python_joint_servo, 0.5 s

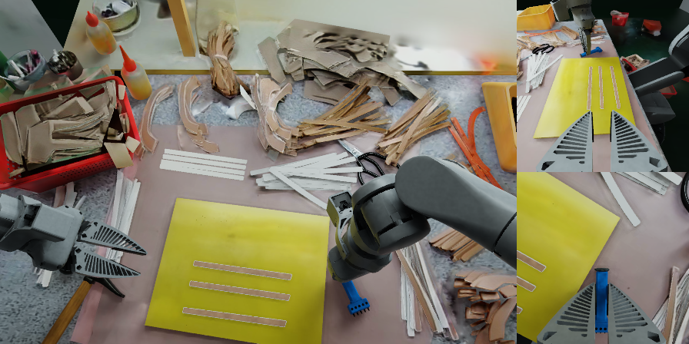R joints 7 -33 -110 -77 144 -63 -44, 501 -139 29, 0 1 -100, 39 -92 -1, 19. L joints -15 62 132 -66 -59 -27 -75, 480 251 137, -9 -70 -71, -99 13 0, 31. Camera 316 -8 834, 45 6 -89, 5 -100 -4
right.servo_j([0.119, -0.584, -1.927, -1.350, 2.507, -1.092, -0.768])
right.gripper.move(0.019)
left.servo_j([-0.256, 1.077, 2.306, -1.148, -1.023, -0.472, -1.317])
left.gripper.move(0.031)

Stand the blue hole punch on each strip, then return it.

right.servo_j([0.151, -0.569, -1.981, -1.353, 2.506, -1.065, -0.733])
right.gripper.move(0.031)
left.gripper.move(0.032)
